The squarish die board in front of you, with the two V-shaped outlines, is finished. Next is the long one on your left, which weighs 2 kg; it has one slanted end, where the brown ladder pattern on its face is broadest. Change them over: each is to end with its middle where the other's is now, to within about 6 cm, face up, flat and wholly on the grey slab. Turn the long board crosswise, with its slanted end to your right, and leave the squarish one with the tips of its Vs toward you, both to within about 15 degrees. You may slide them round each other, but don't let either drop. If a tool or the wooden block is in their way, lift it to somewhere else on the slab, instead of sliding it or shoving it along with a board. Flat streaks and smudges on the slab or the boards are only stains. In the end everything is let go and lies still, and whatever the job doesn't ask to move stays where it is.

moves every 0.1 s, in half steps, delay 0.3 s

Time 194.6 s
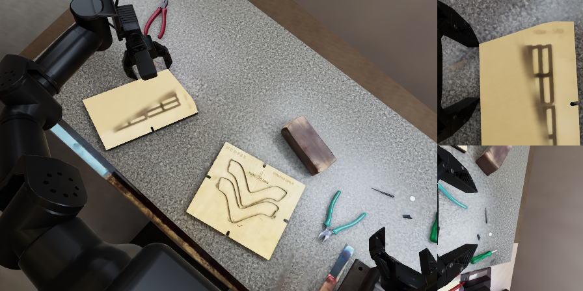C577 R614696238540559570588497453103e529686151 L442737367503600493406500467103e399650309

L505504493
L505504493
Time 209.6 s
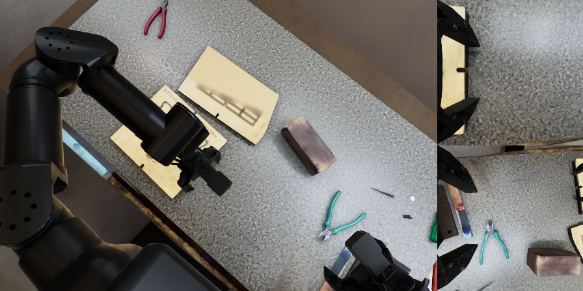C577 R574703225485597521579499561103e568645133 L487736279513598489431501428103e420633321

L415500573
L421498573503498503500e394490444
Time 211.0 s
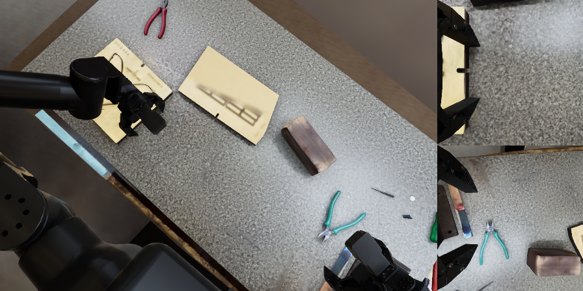C577 R574703225485597521579499561103e568645133 L441737323506600494429500429103e373622300

L509476492
L513456494
L514444498501504499500
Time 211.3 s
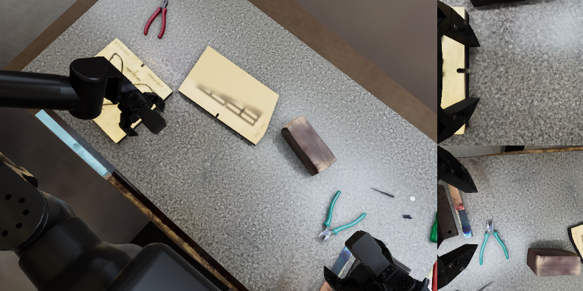C577 R574703225485597521579499561103e568645133 L441736323506600494429500429103e373621300

L534456529507516502500
L549476550508524506500
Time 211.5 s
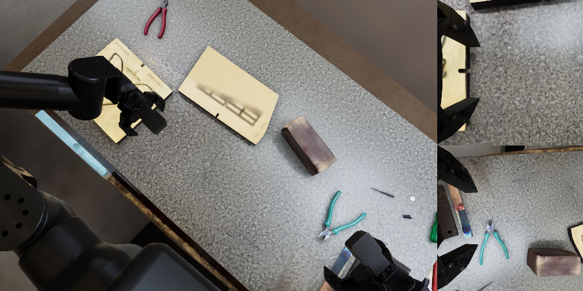C577 R574703225485597521579499561103e568645133 L442733322505600494429499429103e372621299

L575490572511536506500
L588496587512544508500
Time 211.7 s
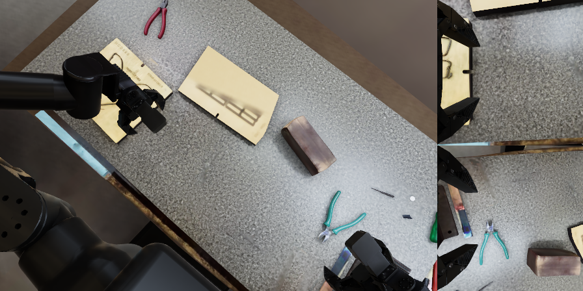C577 R574703225485597521579499561103e568645133 L443728323505600495427500431103e372621299

L592498595515548508500
L593500596517548507500
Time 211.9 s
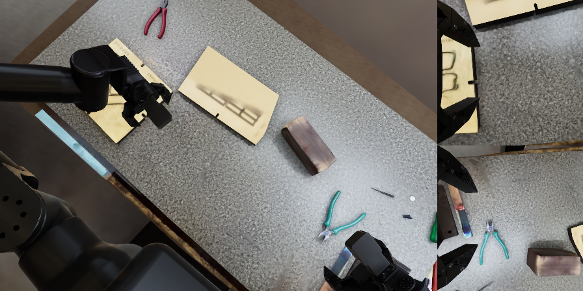C577 R574703225485597521579499561103e568645133 L446726327502600497423500436103e375621301

L592500595518548505500
L595500595518546505500e593528538
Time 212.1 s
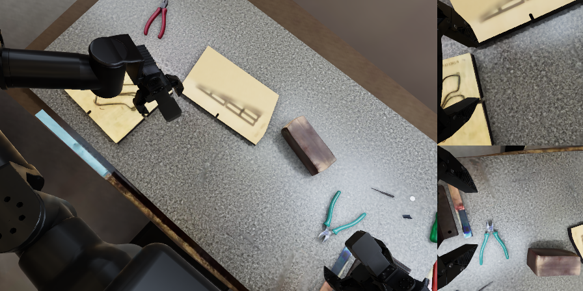C577 R574703225485597521579499561103e568645133 L456726339499600502412500452103e385622310

L595500595518546503500e593532530
L590510583514546501500
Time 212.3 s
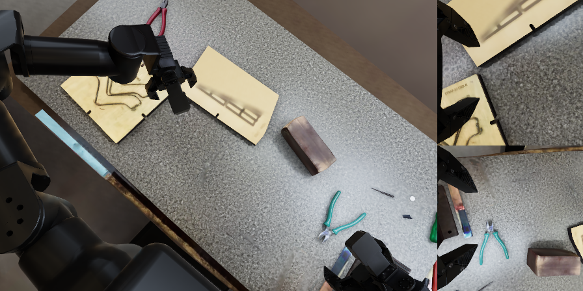C577 R574703225485597521579499561103e568645133 L464726349497600509405500468103e394623315

L588510585515546502500
L595500592518544500500
